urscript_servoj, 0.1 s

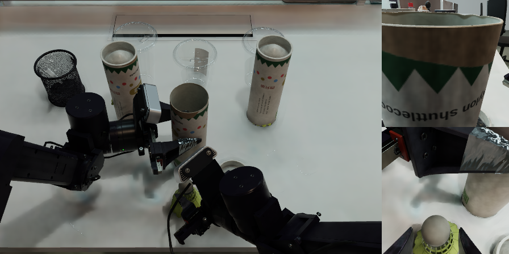R joints 45 101 44 26 1 -1, 326 20 62, 60 60 -53, 70 -71 -1, 42. L joints -17 125 62 57 61 6, 427 18 117, 22 -98 -5, -98 -22 0, 65. Camera -4 9 702, 59 1 -81, 1 -100 -1
servoj([0.7795, 1.7600, 0.7602, 0.4614, 0.0217, -0.0168]) # right
rq_move(133) # right
servoj([-0.2980, 2.1735, 1.0850, 0.9907, 1.0625, 0.1117]) # left
rq_move(67) # left

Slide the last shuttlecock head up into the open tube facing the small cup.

servoj([0.7798, 1.7975, 0.7779, 0.5014, 0.0212, -0.0161]) # right
rq_move(135) # right
rq_move(186) # left
